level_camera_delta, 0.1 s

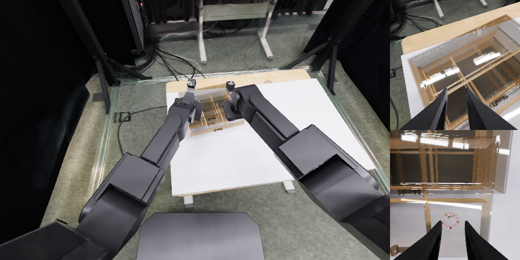R 147 573 392, -5 98 19, 97 0 25, 30. L -9 551 436, 20 65 73, 97 0 -26, 25. Base. Camera 689, 0 86 50, 100 0 0

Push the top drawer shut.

R506475500507501500501 L500505498499500501501 B500500500
